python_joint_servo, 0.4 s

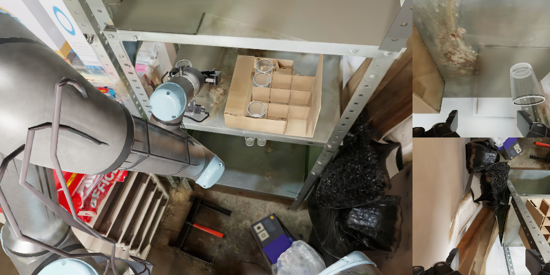R joints 44 -127 110 -95 -69 -42, 376 -370 425, 50 0 -87, 0 100 0, 87. L joints 59 -62 129 -209 -65 -18, 646 203 107, 83 0 -56, 1 100 1, 80. Camera 72 -1 751, 46 19 -87, 20 -97 -11
right.servo_j([0.769, -2.213, 1.921, -1.660, -1.208, -0.731])
right.gripper.move(0.087)
left.servo_j([1.026, -1.075, 2.249, -3.656, -1.133, -0.312])
left.gripper.move(0.080)

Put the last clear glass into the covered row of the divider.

right.gripper.move(0.088)
left.servo_j([1.095, -1.090, 2.266, -3.663, -1.187, -0.276])
